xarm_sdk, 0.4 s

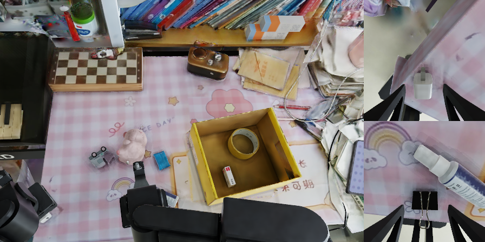R 407 38 37, 0 2 -100, 13 -99 -2, 63. L 423 298 34, 1 1 -100, 64 -77 -1, 52. Camera 319 10 772, 42 -10 -90, -7 -99 8
right.set_servo_cartesian([406.8, 38.4, 37.3, -178.8, -0.3, 7.3])
right.set_gripper_position(536)
left.set_servo_cartesian([422.5, 298.4, 33.7, -179.6, -0.7, 39.9])
left.set_gripper_position(444)

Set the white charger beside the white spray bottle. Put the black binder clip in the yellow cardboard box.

right.set_servo_cartesian([406.4, 38.9, 18.4, -179.6, 0.0, 7.3])
right.set_gripper_position(552)
left.set_servo_cartesian([422.6, 292.8, 21.6, -180.1, -0.1, 40.9])
left.set_gripper_position(440)
